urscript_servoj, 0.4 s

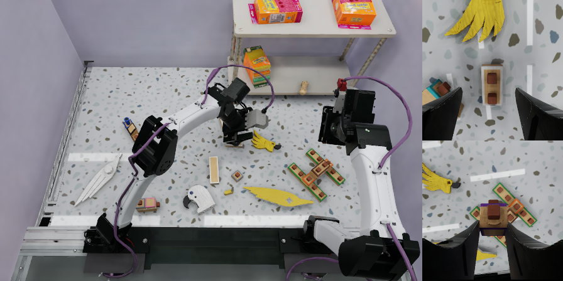R joints -5 63 66 -53 1 1, 271 -336 219, 64 -9 -76, -13 -99 1, 31. L joints -43 138 121 -53 23 48, 362 -83 54, -3 -51 -86, -100 8 -1, 70. Camera -170 15 961, 49 0 -87, 0 -100 1
servoj([-0.0869, 1.0992, 1.1537, -0.9205, 0.0208, 0.0182]) # right
rq_move(163) # right
servoj([-0.7427, 2.4075, 2.1189, -0.9292, 0.3973, 0.8389]) # left
rq_move(50) # left

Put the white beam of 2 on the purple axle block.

rq_move(255) # right
servoj([-0.7563, 2.4370, 2.0956, -0.8900, 0.3864, 0.8270]) # left
rq_move(78) # left
